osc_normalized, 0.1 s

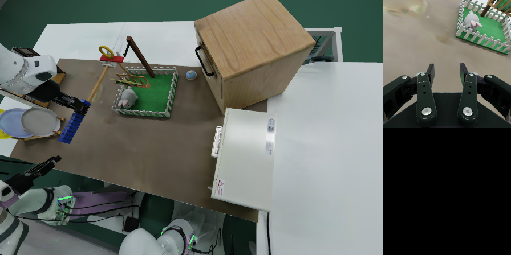R 239 174 223, 79 -3 -61, 20 -93 30, 44. L 441 -18 369, -1 1 -100, -11 -99 -1, 21. Camera 295 -561 810, 29 24 -93, 21 -96 -18

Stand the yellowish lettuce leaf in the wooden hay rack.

[0.000, 0.000, 0.000, 0.000, 0.000, 0.000, 0.00, 0.038, -0.049, -0.059, -0.001, -0.002, 0.030, 1.00]
